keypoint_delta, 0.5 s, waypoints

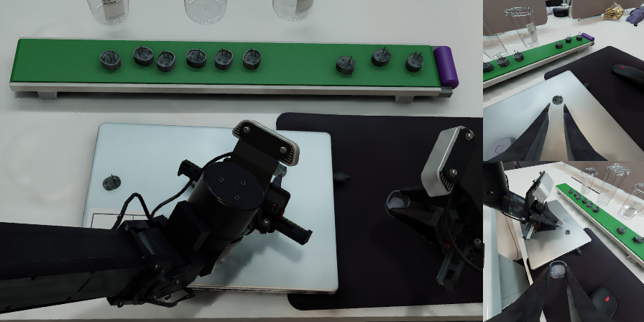R 211 589 278, -72 57 40, 49 1 87, 27. L 68 655 345, 47 49 73, 84 -1 -54, 22. Camera 724, 4 87 49, 100 -5 0

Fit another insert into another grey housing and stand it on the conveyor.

R499498500509494524482494477 L499499501500497503491496506
